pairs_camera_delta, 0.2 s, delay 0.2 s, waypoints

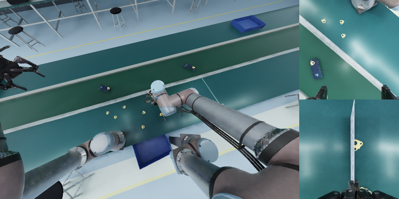R 85 38 738, 13 35 93, -95 32 2, 2. L -582 -86 426, 3 38 92, -55 78 -30, 88. Camera 778, -3 -39 -92

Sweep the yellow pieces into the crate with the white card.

R: position x=-30 y=+13 z=-3 rotation rx=-0.2 ry=+0.0 rz=-0.1 grip=-2 | L: position x=+0 y=+0 z=+0 rotation rx=-0.3 ry=+0.0 rz=+0.1
